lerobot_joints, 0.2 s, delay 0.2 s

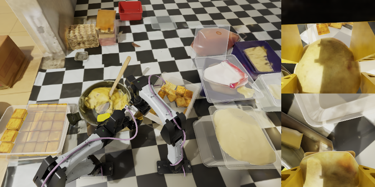R joints 34 110 112 -93 0 79, 288 -34 199, -2 0 -100, -71 -70 2, 59. L joints -41 62 35 2 4 2, 262 -13 189, 64 -64 -43, -71 -71 0, 68. Camera -108 -17 967, 55 -3 -83, -3 -100 1
{"right_j1.pos": 34.0, "right_j2.pos": 109.6, "right_j3.pos": 112.0, "right_j4.pos": -93.3, "right_j5.pos": -0.4, "right_j6.pos": 79.2, "right_grip.pos": 63, "left_j1.pos": -41.3, "left_j2.pos": 62.2, "left_j3.pos": 34.7, "left_j4.pos": 1.9, "left_j5.pos": 3.5, "left_j6.pos": 1.6, "left_grip.pos": 72}

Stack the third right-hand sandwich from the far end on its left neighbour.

{"right_j1.pos": 34.0, "right_j2.pos": 109.6, "right_j3.pos": 112.0, "right_j4.pos": -93.5, "right_j5.pos": -0.4, "right_j6.pos": 79.2, "right_grip.pos": 60, "left_j1.pos": -40.8, "left_j2.pos": 62.5, "left_j3.pos": 34.8, "left_j4.pos": 2.1, "left_j5.pos": 4.2, "left_j6.pos": 1.9, "left_grip.pos": 62}
